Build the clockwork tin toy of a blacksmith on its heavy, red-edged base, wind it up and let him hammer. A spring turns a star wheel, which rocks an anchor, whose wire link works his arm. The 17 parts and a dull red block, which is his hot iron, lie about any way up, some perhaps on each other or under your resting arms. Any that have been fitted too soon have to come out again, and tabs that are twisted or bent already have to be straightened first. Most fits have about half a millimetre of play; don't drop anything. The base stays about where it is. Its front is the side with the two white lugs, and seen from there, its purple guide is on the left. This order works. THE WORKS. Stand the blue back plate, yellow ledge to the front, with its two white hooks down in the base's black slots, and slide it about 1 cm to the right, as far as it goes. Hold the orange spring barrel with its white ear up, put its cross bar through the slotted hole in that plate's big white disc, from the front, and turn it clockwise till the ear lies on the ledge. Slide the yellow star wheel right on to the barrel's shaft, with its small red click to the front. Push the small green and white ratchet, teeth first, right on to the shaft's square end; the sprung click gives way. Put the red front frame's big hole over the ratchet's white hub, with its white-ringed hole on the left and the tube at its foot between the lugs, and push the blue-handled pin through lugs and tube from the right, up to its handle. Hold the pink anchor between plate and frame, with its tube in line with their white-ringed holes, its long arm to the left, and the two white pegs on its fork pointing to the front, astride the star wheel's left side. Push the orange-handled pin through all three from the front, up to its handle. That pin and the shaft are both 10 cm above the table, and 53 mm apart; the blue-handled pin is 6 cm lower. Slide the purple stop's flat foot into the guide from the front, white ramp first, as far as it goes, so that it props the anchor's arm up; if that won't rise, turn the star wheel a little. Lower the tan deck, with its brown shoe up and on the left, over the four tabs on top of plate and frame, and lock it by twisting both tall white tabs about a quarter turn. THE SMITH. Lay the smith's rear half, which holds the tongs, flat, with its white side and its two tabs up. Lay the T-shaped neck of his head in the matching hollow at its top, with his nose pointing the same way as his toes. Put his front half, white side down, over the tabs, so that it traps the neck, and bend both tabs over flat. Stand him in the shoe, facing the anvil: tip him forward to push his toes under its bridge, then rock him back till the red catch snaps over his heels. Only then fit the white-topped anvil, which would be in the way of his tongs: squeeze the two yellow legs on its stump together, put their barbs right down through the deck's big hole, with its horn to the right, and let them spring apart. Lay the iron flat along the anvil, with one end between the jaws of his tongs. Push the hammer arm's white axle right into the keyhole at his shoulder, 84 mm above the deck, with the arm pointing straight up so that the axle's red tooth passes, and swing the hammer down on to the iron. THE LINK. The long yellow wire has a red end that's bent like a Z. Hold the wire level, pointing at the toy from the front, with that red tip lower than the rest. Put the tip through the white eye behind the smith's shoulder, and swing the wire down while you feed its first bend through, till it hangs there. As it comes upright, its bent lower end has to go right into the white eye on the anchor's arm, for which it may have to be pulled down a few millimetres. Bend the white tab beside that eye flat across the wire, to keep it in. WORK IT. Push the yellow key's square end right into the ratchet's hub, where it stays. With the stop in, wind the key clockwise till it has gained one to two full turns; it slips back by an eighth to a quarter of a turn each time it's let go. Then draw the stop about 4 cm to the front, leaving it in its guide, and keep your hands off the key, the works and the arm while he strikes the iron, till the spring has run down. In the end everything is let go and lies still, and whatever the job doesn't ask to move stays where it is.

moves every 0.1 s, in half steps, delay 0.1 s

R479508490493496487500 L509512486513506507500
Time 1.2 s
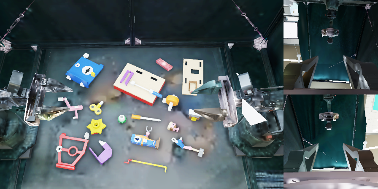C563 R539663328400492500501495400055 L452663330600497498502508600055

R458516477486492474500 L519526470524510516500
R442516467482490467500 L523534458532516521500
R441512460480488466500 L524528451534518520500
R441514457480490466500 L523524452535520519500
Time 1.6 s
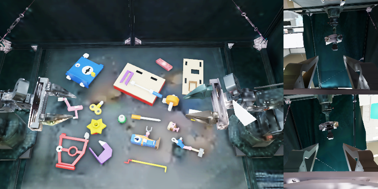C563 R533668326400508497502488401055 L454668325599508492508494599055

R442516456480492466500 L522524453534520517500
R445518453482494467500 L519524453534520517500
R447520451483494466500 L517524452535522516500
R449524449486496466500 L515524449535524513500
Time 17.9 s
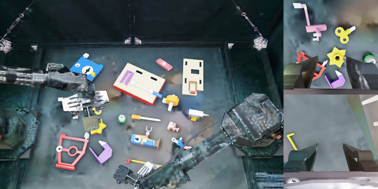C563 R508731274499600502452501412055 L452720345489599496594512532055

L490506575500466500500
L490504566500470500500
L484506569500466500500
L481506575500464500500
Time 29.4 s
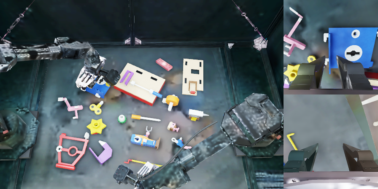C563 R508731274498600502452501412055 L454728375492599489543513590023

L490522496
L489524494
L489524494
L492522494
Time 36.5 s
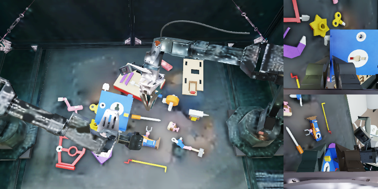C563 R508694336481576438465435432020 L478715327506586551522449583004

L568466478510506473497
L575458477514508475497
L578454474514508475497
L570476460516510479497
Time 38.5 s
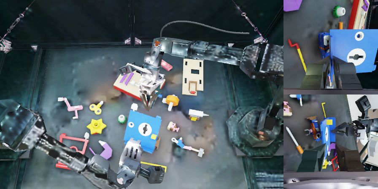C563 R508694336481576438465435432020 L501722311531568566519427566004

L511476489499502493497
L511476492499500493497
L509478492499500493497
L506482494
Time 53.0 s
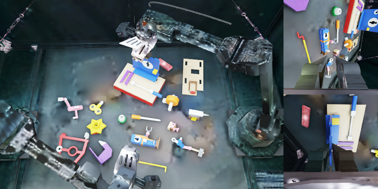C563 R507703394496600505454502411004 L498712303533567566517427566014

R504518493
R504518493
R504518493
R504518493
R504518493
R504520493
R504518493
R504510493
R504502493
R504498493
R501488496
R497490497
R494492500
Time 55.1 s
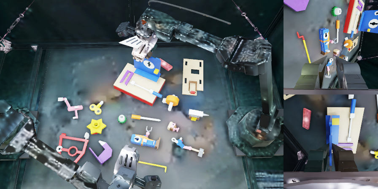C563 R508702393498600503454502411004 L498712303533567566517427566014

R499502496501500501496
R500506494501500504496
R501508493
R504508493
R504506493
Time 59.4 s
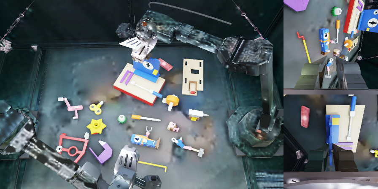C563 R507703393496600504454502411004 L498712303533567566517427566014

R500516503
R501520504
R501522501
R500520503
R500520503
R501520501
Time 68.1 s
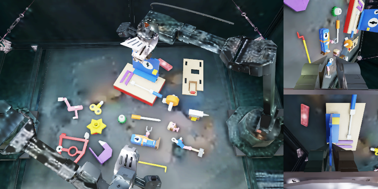C563 R507703393493599507453502412004 L498712303533567566517427566014

R500514503
R501516504
R503520503
R504524501
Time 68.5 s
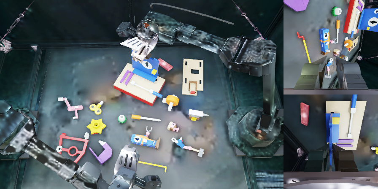C563 R506703394491599508453503412004 L498712303533567566517427566014

R504522499
R507524499
R508524500
R508522500
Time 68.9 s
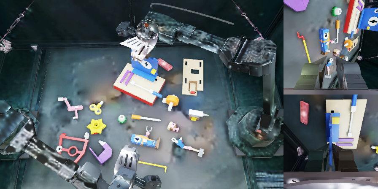C563 R506703394491599508453503412005 L498712303533567566517427566014

R509524497
R509524497
R507522499496502496496
R507522499496502496496
R509522497496502496496
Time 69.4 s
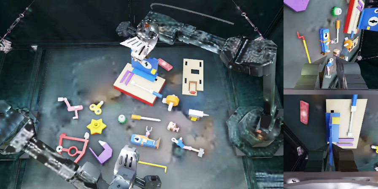C563 R506703394490599508453503412004 L498712303533567566517427566014

R509522497496502496496
R507522499496502496496
R509522497496502496496
R509522497496502496496
R509514497496502496496
R508504500496502496496
R509498497496502496496
R507490499
R506492500
R503494503
R500494506
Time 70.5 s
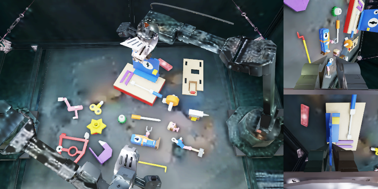C563 R507703393493600507453502412004 L498712303533567566517427566014

R500492506
R501492504
R500492506
R500492506
R500494503
hold
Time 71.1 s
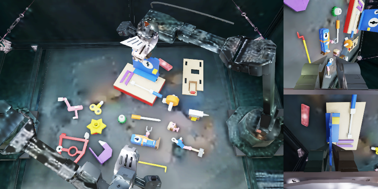C563 R507703394492600507452502412004 L498712303533567566517427566014

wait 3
R501500496500498500496
R503500492501496501496
R503504489
R504504487501494501496
R503506489
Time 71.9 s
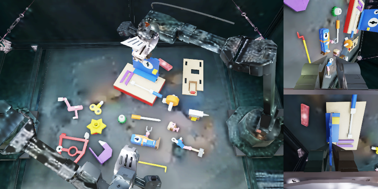C563 R507703394492599507452502412004 L498712303533567566517427566014

R503508492
R501512490
R501516490
R501520490
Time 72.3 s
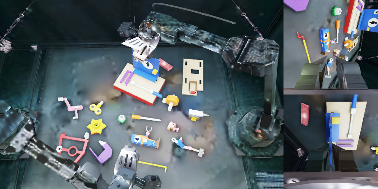C563 R507703394490599508453502412004 L498712303533567566517427566014

R501522490
R501522490
R501522490
R501522490
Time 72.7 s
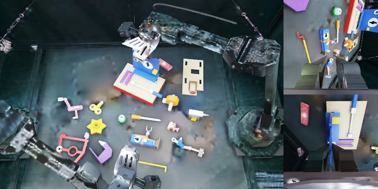C563 R507703394489599508453502412004 L498712303533567566517427566014

R501522490
R501522490
R501522490
R501522490
R503522492
R501522490
R501522490
R501522490
R503522492
R503522492
R503514492497498494496
R501506490497498494496
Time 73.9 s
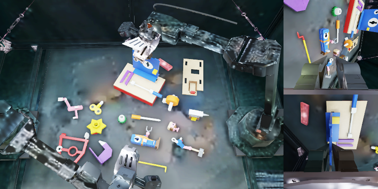C563 R507703394489599508453502412004 L498712303533567566517427566014

R503498492
R501492493
R499492496
R494492494
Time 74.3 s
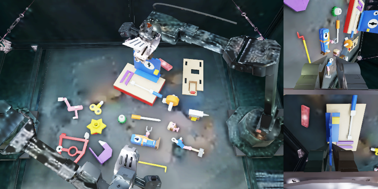C563 R508703393492599507453502412004 L498712303533567566517427566014

R493494496
R493496496
R493494496
R494494497
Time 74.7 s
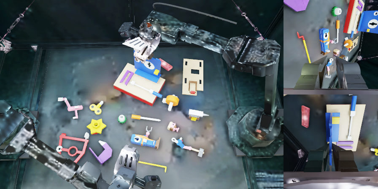C563 R508703393492599507453502412004 L498712303533567566517427566014

R494496497
hold
hold
hold
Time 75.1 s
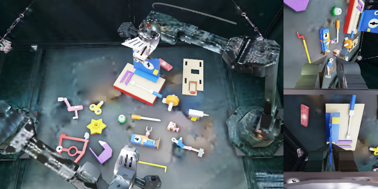C563 R508702393491599507454502411004 L498712303533567566517427566014

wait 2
R501502504
R503504509501500501496
R503508509
R504508507
R507512504
R508518503
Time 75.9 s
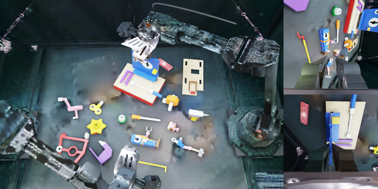C563 R507702393490599508454502411004 L498712303533567566517427566014

R510518501
R510520501
R510520501
R510522501
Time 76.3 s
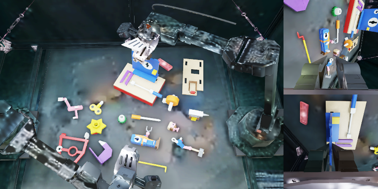C563 R507703393489599508454502411004 L498712303533567566517427566014

R510522501
R510522501
R511522503
R511522503
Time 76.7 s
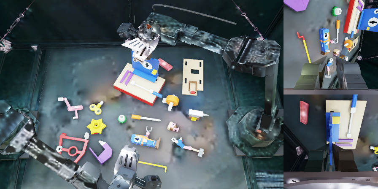C563 R506703393489599509454503411004 L498712303533567566517427566014

R511522500
R511522503
R511522503
R511522500
R511522503
R511522503
R511522500
R511522500
R511522503
R510522501
R511522503
R511524500
R511514500
R511506500
R511500500
R511490503
R507492501
R504494504
R504500507
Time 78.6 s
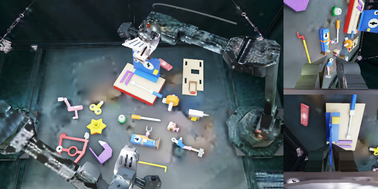C563 R508703393491599507455502411004 L498712303533567566517427566014

R503498506
R503498506
R503500506
R503500506
R503500506
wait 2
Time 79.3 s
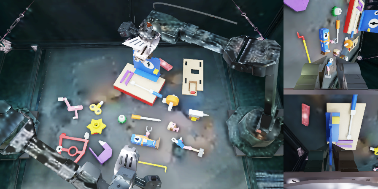C563 R508702393491599508454503411004 L498712303533567566517427566014

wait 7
R503502497
R504504493501500501496
R506508492
R507508490
R506508492
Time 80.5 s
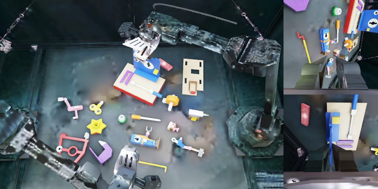C563 R508703393490599508454503411004 L498712303533567566517427566014

R506510492
R506512492
R506516492
R504520493
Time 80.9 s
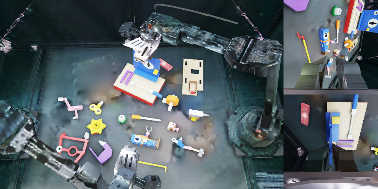C563 R508703393489599509454503411004 L498712303533567566517427566014

R506522492
R506522492
R504522493
R506522492
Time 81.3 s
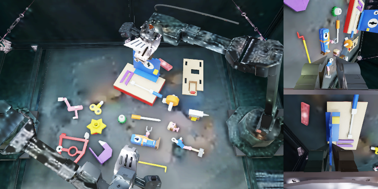C563 R508703394488599509454503411004 L498712303533567566517427566014

R506522492
R506522492
R506522492
R506522492
R506522492
R506522492
R506522492
R506522492
R506522492
R506522492
R506514492
R506506492
R506498492
R506492492
R501492493
R499494496
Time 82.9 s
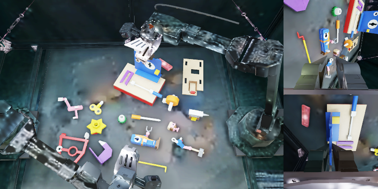C563 R509703393490599508454503411004 L498712303533567566517427566014

R496496496
R497498497
R497500497
R499500496
R499500496
R497500497
hold
R496502499501498501496
R493502501500496503496
R490504501
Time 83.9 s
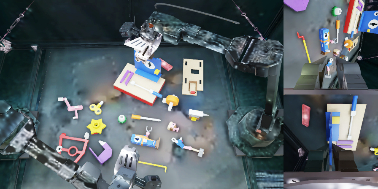C563 R509702393490599508454503411004 L498712303533567566517427566014

R489504503500494503496
R490506504
R493508501
R496510501
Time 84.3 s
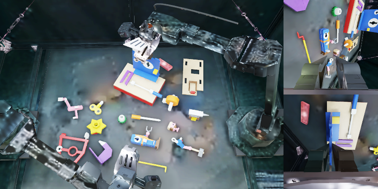C563 R507703393488599508456502410004 L498712303533567566517427566014

R499510501
R500514500
R500516500
R501520499
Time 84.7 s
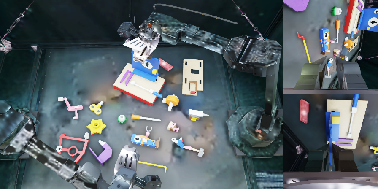C563 R506703394487599509456503410004 L498712303533567566517427566014

R504524499
R506524497
R506522497
R507522496
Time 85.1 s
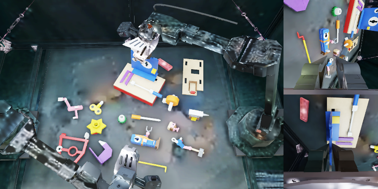C563 R506703394486599510456503410005 L498712303533567566517427566014

R507524496497498494496
R507522496497498494496
R507522496
R507522496497498494496
R507522496
R507522496
R507522496
R507522496
R507522496
R507522496
R507514496
R507506496
R507498496
R507490496
R504492496
R500492500
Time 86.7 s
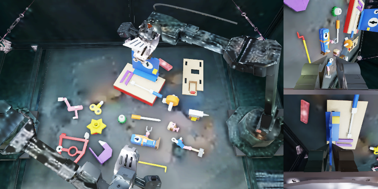C563 R507703394488599508456502410005 L498712303533567566517427566014

R499494501
R496490501
R497492500
R496492501
R499494501
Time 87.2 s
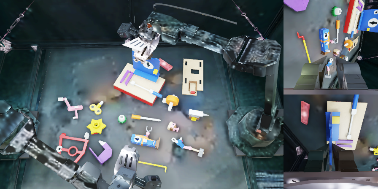C563 R507703394489599508457502410004 L498712303533567566517427566014

R499494501
hold
hold
hold
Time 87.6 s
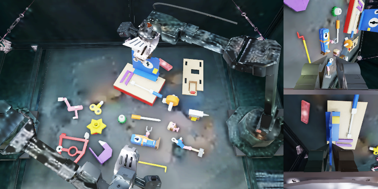C563 R507703394489599508457503410004 L498712303533567566517427566014

hold
R501500496499504501496
R504502493500506503496
R507502490501508501496
R510500487500508500496
R509502486500506500496
R510506490500506500496
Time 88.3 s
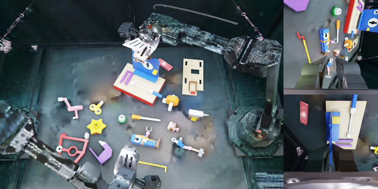C563 R507703393488599509454503411004 L498712303533567566517427566014

R507504493
R506506494
R506512494
R507514496
